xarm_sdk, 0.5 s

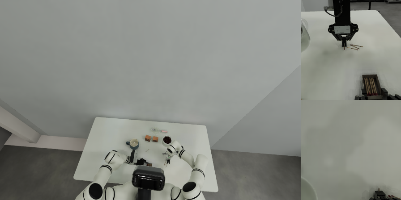R 296 -207 7, 0 0 -100, -100 6 0, 1. L 251 -17 16, -6 -78 -62, -100 8 1, 31. Camera -43 -13 1319, 62 -3 -79, -1 -100 3
right.set_servo_cartesian([296.1, -206.9, 6.6, -179.9, -0.1, -93.5])
right.set_gripper_position(11)
left.set_servo_cartesian([251.4, -17.0, 15.7, 179.5, -51.8, -94.1])
left.set_gripper_position(431)

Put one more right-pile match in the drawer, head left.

right.set_servo_cartesian([286.4, -185.0, 26.9, -180.1, -0.1, -93.6])
right.set_gripper_position(0)
left.set_gripper_position(409)
